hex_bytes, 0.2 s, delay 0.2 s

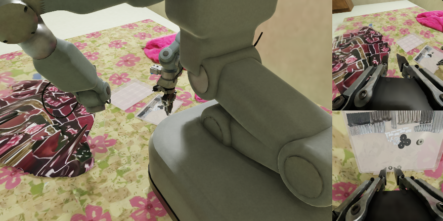R 12 863 1133, 0 100 0, 51 0 86, 21. L -293 646 970, -25 56 79, 96 2 29, 24. Camera 883, 0 60 80, 100 0 0

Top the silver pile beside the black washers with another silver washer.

805801814800800800C90800800800800800800C2F
